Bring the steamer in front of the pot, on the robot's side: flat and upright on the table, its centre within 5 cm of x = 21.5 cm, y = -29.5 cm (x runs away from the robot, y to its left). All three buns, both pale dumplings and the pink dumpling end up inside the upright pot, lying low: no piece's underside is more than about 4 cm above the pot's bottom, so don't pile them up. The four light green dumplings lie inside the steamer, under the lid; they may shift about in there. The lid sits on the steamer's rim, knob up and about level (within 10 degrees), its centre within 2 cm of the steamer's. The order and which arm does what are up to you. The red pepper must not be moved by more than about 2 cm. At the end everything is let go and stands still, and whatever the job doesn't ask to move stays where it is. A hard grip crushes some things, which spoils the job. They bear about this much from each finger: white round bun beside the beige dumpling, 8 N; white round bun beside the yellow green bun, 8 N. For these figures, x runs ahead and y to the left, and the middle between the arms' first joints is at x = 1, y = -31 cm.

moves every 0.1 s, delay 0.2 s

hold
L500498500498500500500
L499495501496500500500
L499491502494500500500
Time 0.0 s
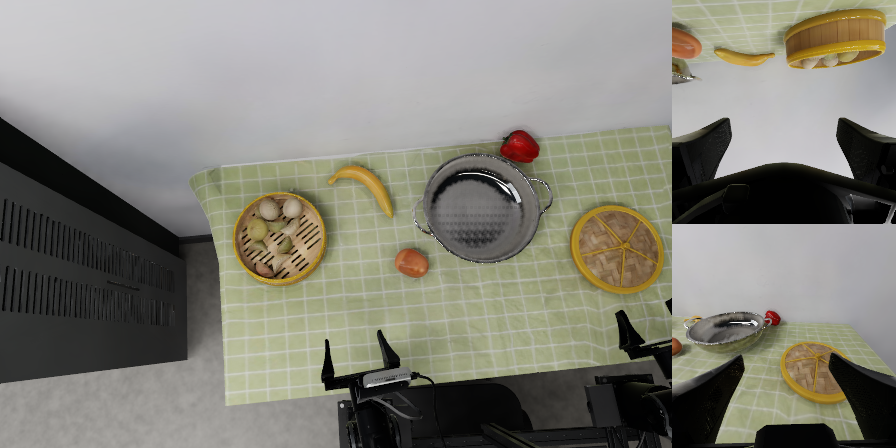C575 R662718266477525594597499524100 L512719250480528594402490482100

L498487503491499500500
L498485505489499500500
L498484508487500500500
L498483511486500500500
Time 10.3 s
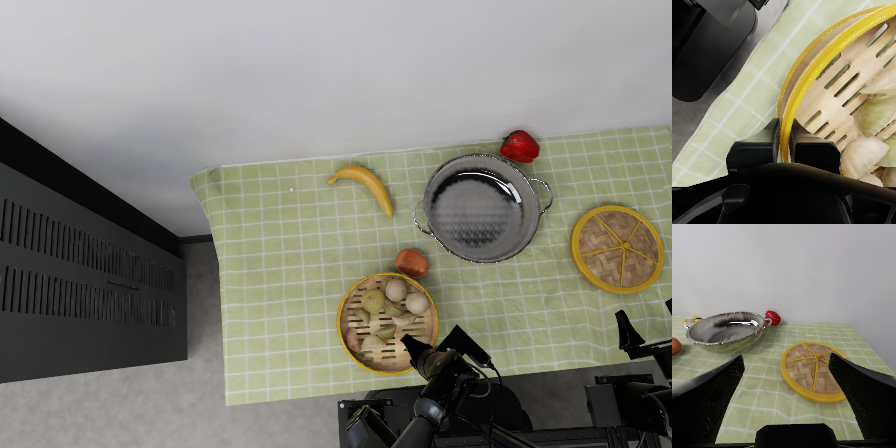C575 R662718266477525594597499524100 L553744239496600508430491571008

L521505484499515503493
L525506486499517503493
L528506489500521503493
L528506492500523503493
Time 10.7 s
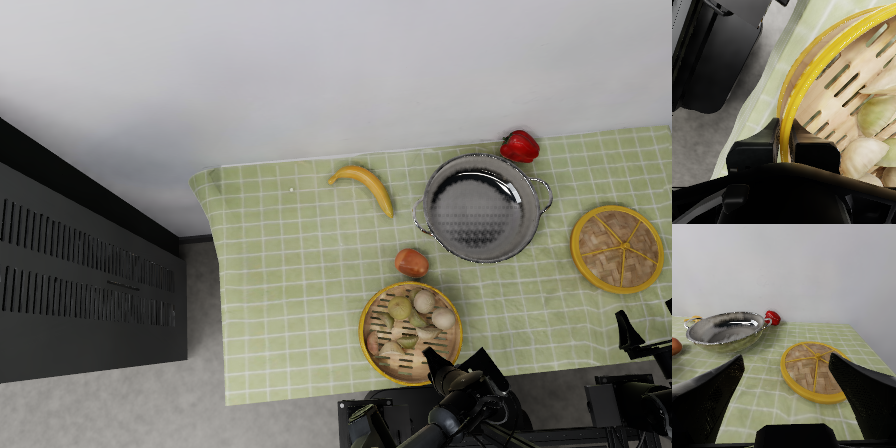C575 R662718266477525594597499524100 L564744232497600508447492584008

L525506498500525503493
L524506502500525502493
L522507506500525502493
L521507508500525502493
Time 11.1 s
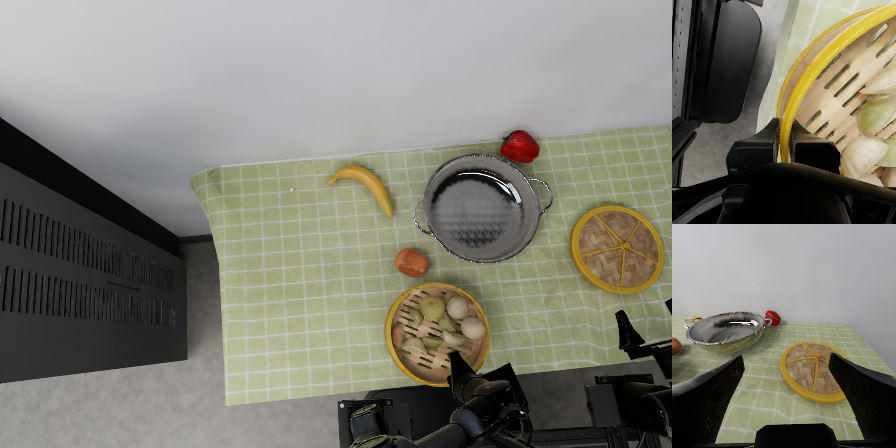C575 R662718266477525594597499524100 L573745230497600508470491595008

L520508509500526502493
L520508510501526501493
L517509510501525501493
L516511510500525501493
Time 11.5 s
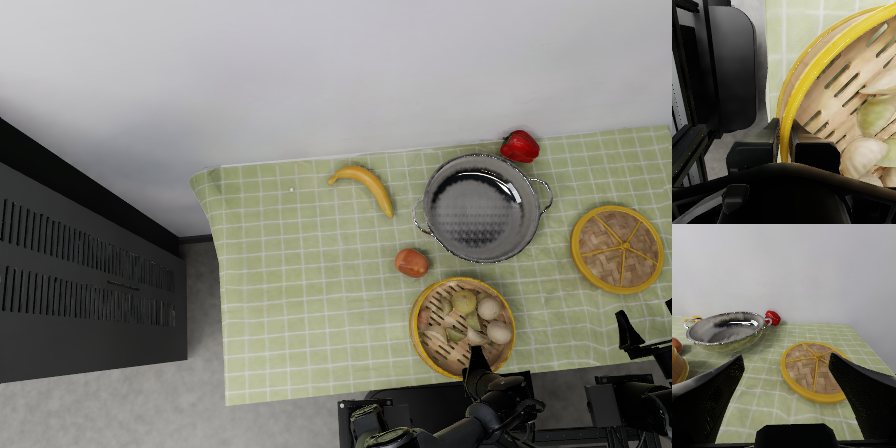C575 R662718266477525594597499524100 L581746231499600508498492600008

L513517509500517501493
L511523508500509500493
L508523505
L504520504
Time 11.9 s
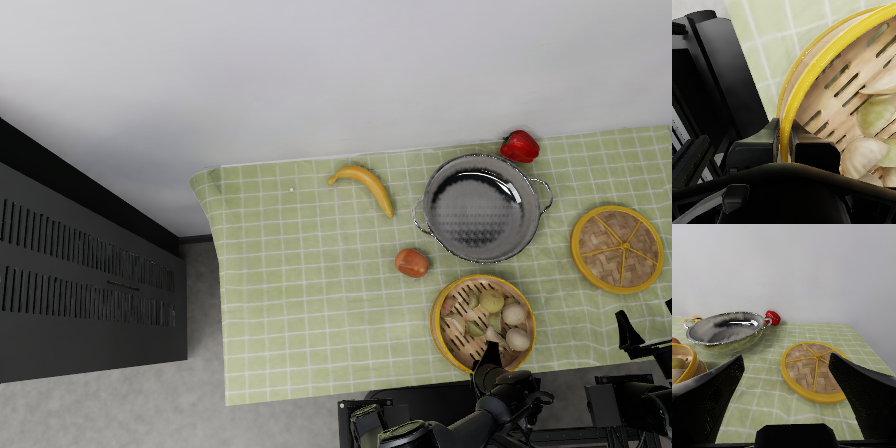C575 R662718266477525594597499524100 L586749233500600508521492597008

L500515502
L497512501
L496509500
L496508500
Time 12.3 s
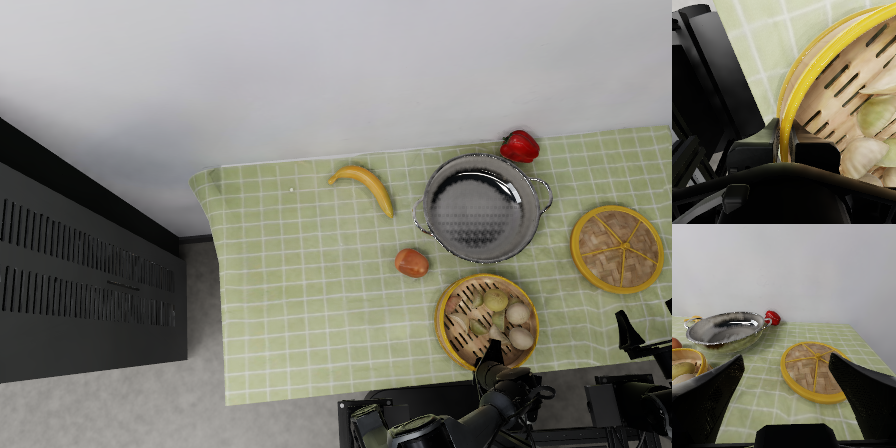C575 R662718266477525594597499524100 L588752234502600509521491597008

L496508500500499502523
L496508500500499502523
L496508500499499502517
L494507498498498502500
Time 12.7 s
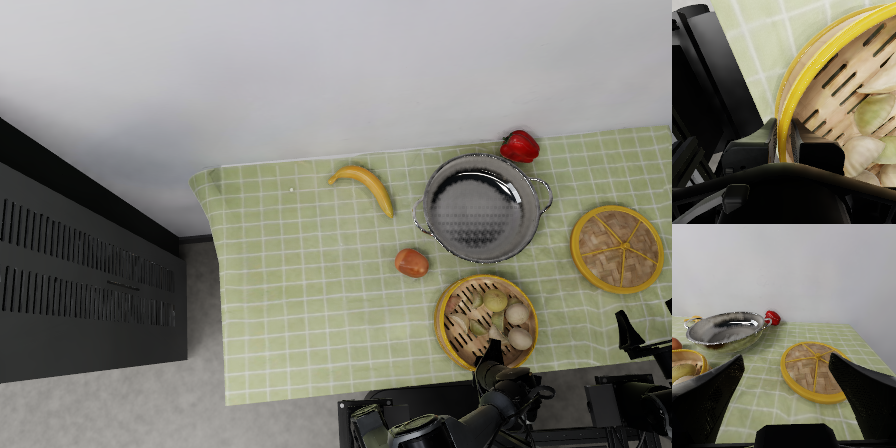C575 R662718266477525594597499524100 L588752235503599510521490597027

L494506497498499502500
L496504497
L498502498
L499486498
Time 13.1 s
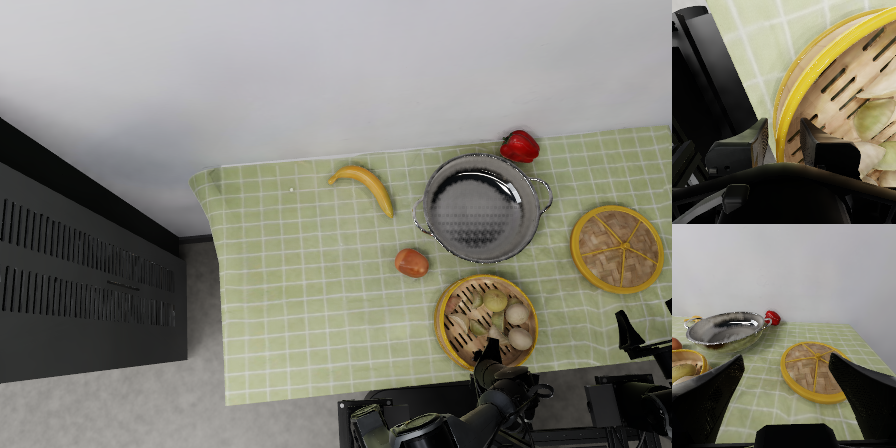C575 R662718266477525594597499524100 L587754235501600509521491597029

L500470499
L501449500
L502434500
L501450500
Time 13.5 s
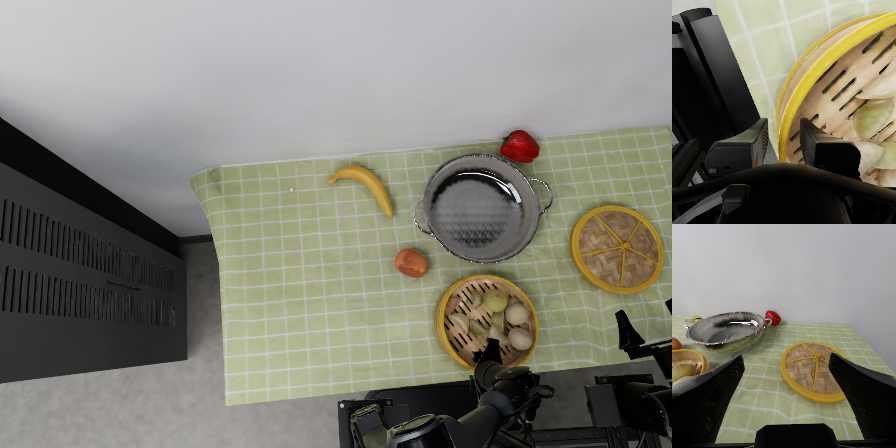C575 R662718266477525594597499524100 L587748234500600509520491598029

L499471499
L499488498
L501492499
L502492500
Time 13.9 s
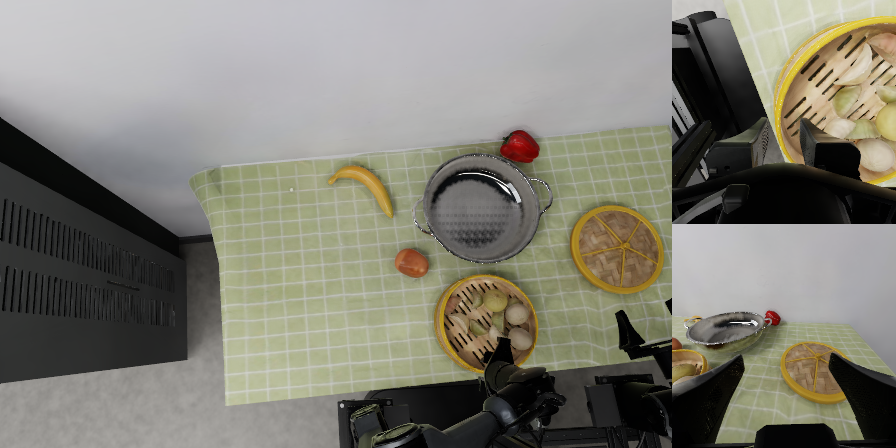C575 R662718266477525594597499524100 L587738234500600509520492598029

L501494500
L501496500
hold
hold
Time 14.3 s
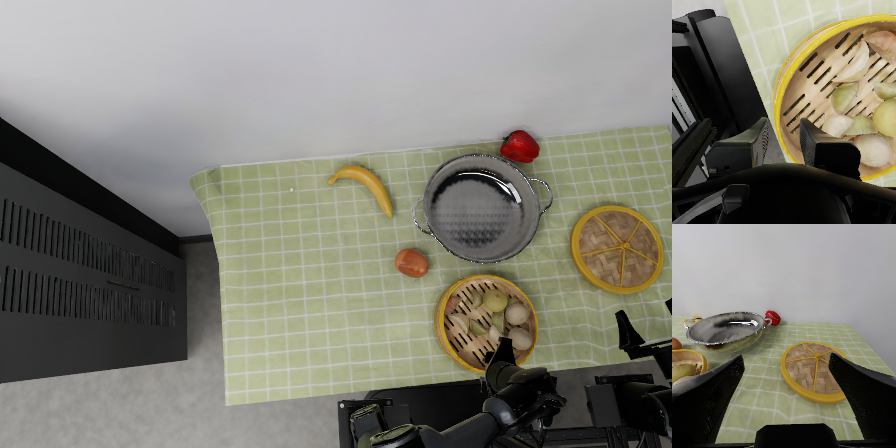C575 R662718266477525594597499524100 L587736234501600509520491598029

hold
L498500502500499500500
L494500507500496500500
L487499513500492500500
L478499521500488500500
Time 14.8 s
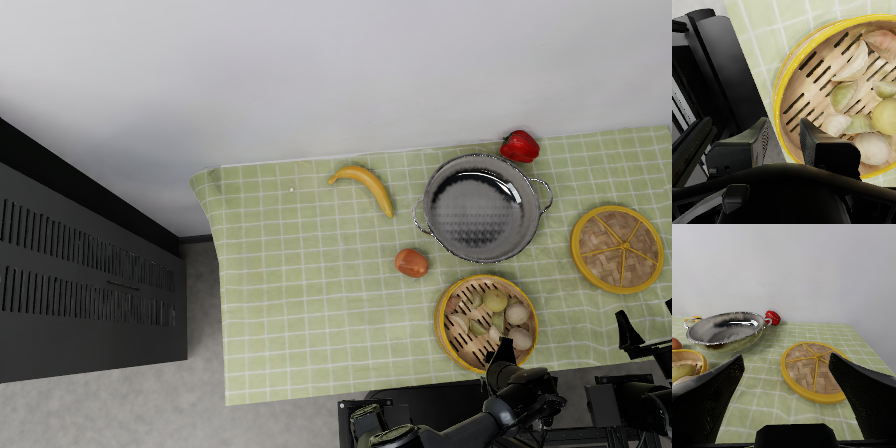C575 R662718266477525594597499524100 L587735235501600509519491598029

L468499526499484500500
L459501528498480501500
L451501528498477501500
L446501526498475500500
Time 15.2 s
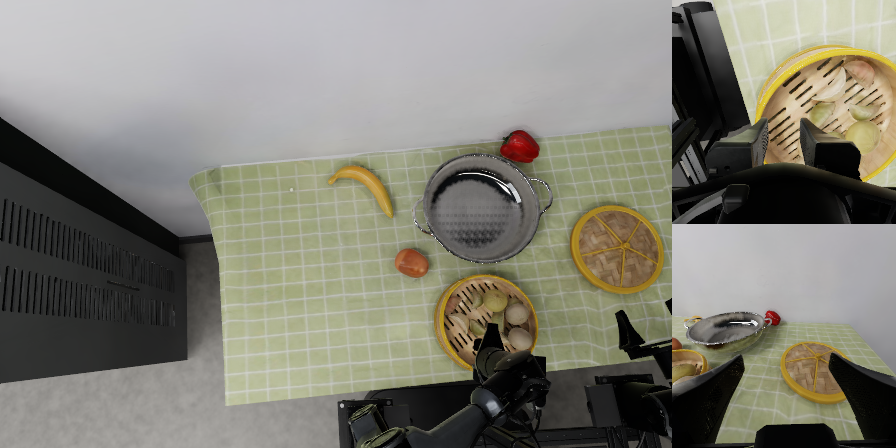C575 R662718266477525594597499524100 L579734244502600509502491600029

L441501523498473500500
L439501518498472500500
L437501512498471499500
L437502506499471499500
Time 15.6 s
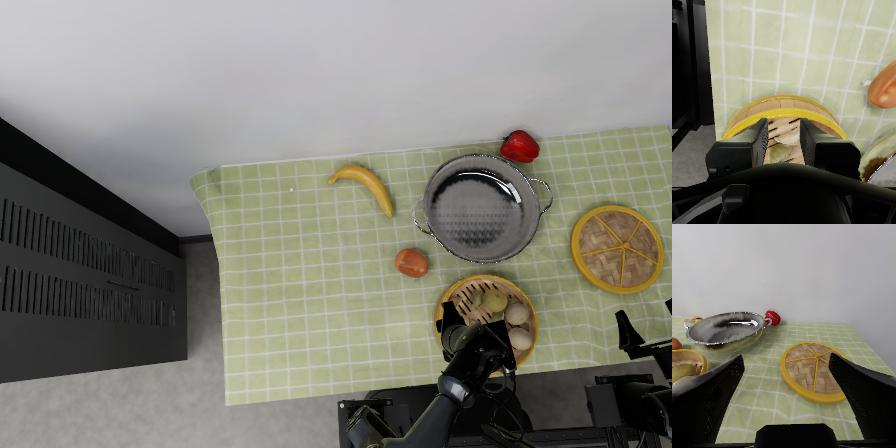C575 R662718266477525594597499524100 L560732254500600509472491595029

L439502500499471499500
L444503494499472499500
L448503490499473498500
L454504487499475498500
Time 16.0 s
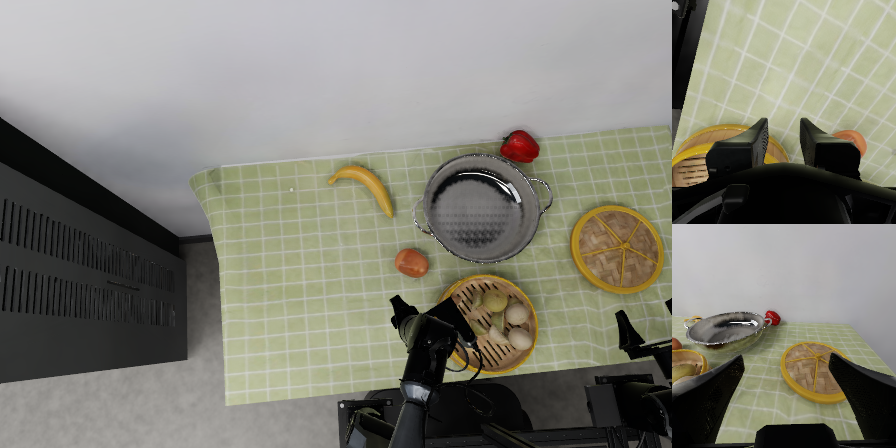C575 R662718266477525594597499524100 L539731257499600510441492580029

L460504485499478498500
L468505484499481499500
L475505485499484499500
L482505487499487499500
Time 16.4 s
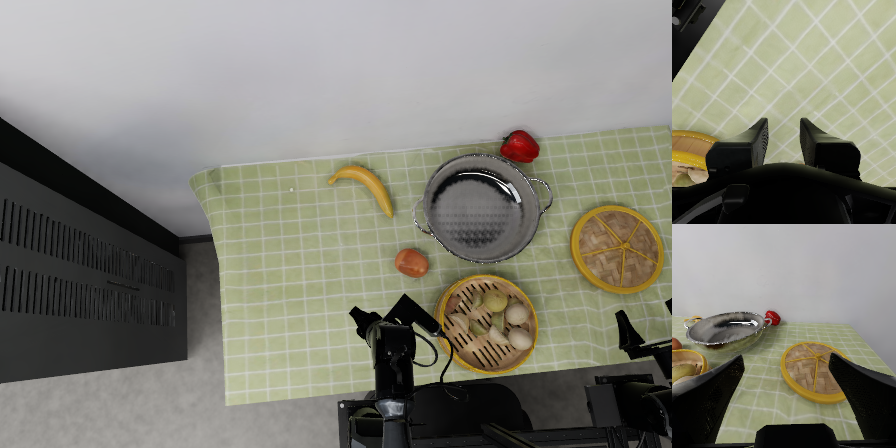C575 R662718266477525594597499524100 L524731253499599511422492562029

L488505490499492499500
L494505492498496499500
L498505494
L500505495
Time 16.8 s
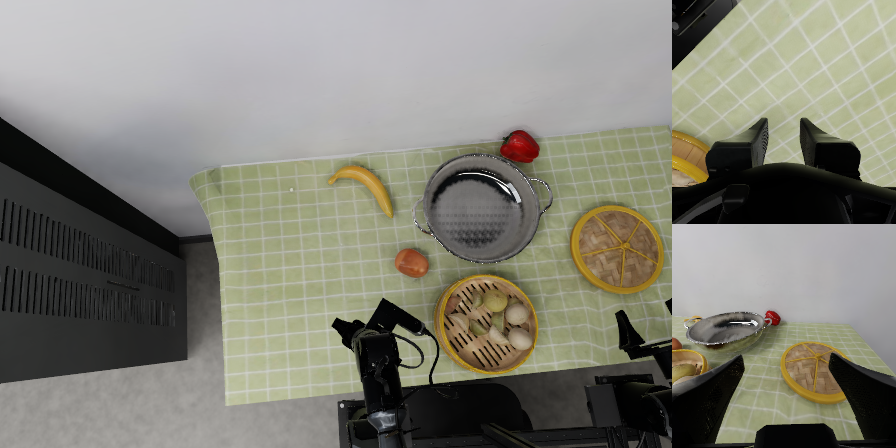C575 R662718266477525594597499524100 L519731251498599512415492552029

L500505496
L500505496
L500505496
L500504497
L500502498
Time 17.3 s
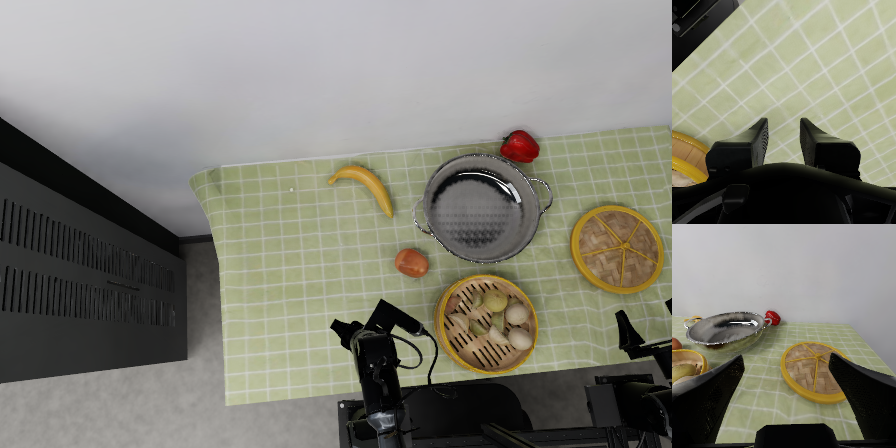C575 R662718266477525594597499524100 L518732250498599511415493552029

hold
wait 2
R499500500
R498498500498499500500
R495496500495497499500
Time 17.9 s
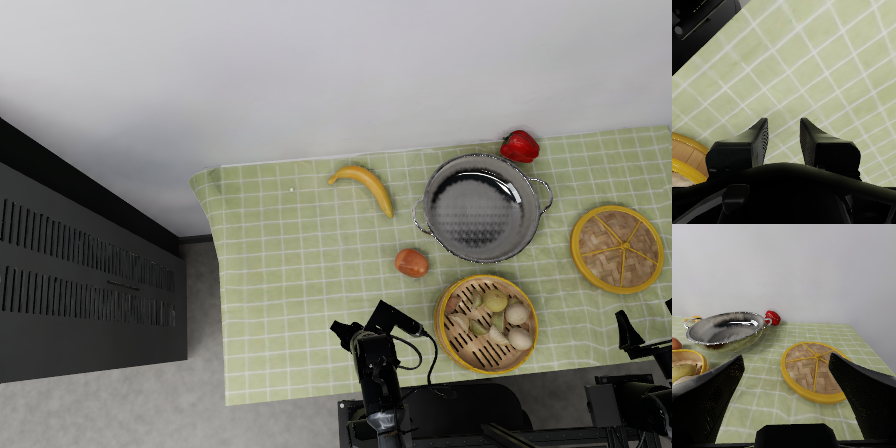C575 R662718266477525594597499524100 L518732250499599510415493552029

R492494501492495498500
R488493501489493497500
R485492502486492497500
R483492504484491495500
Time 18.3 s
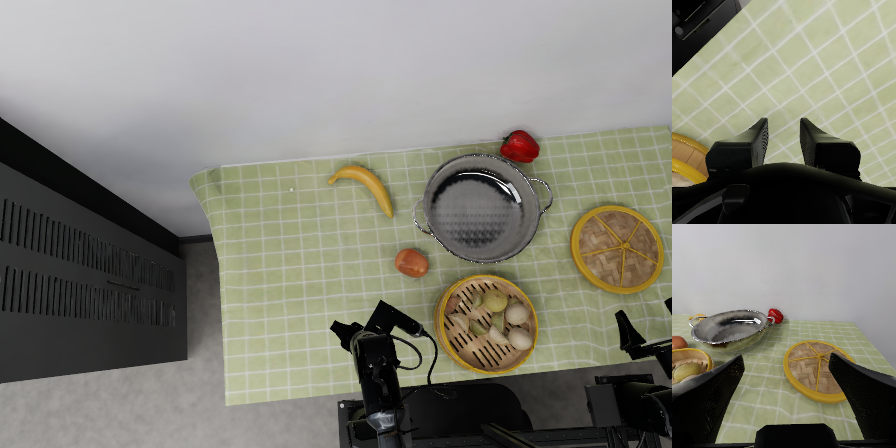C575 R660716266473531591596501528100 L518732250499599510415494552029

R480492506482491494500
R477492507480490493500
R473493509479489492500
R469495510479488490500
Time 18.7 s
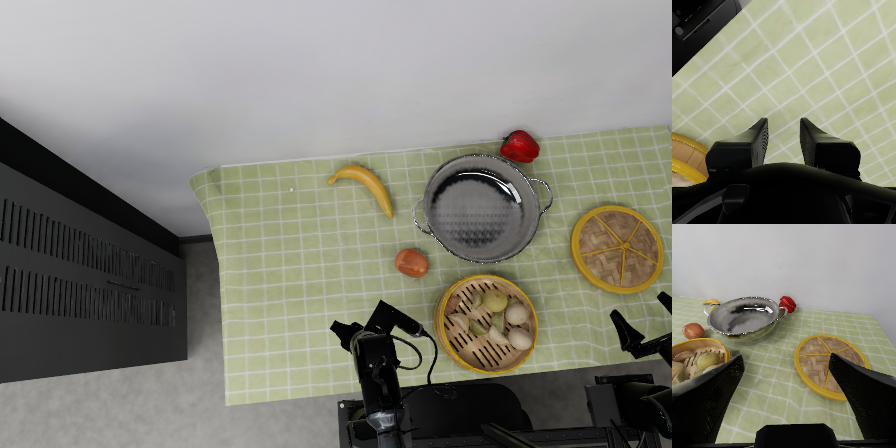C575 R653713268466548581593502538100 L518732250499600510415494552029

R466499511479488489500
R463502512479488487500
R459506512479488486500
R456510510479488484500
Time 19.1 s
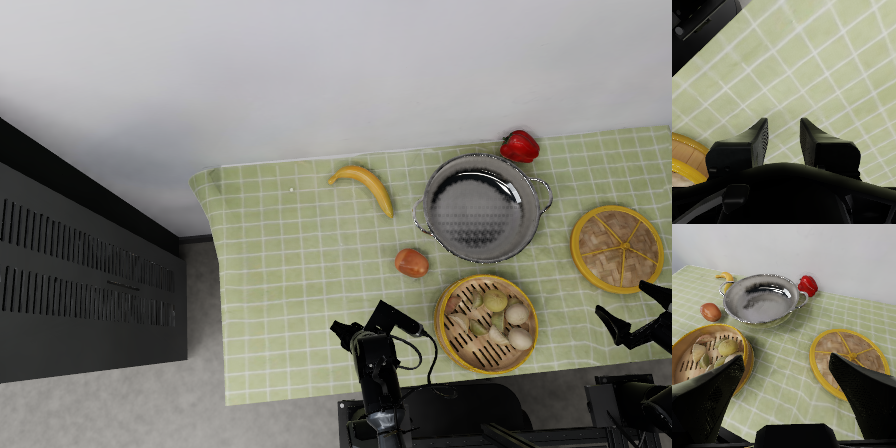C575 R641711271462569561587503550100 L518732250499600510415494552029

R455514508480489483500
R454519506482489482500
R455523503483489482500
R455525500485490482500
